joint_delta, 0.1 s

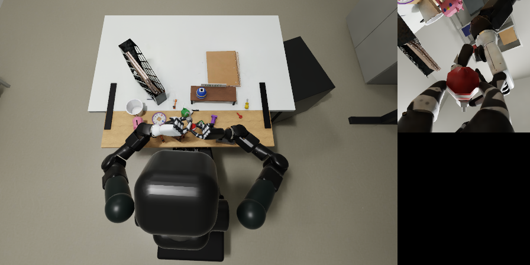R joints -44 -38 55 -1 -102 8 -58, 362 -5 219, 31 95 6, -83 24 50, 42, tips 9 41 211, 15 96 203, -3 55 138, -25 64 135, -47 75 135. L joints -35 31 -34 -7 123 5 54, 387 15 255, 54 -84 -9, -68 -50 54, 25, tips 8 53 191, 17 131 185, 25 88 133, 47 96 126, 69 107 120. Camera 31 -35 1120, 32 0 -95, 4 -100 1

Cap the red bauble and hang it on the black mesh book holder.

R498500499499503498501458t500500500i500500500 L508496497498507506499475t500500500
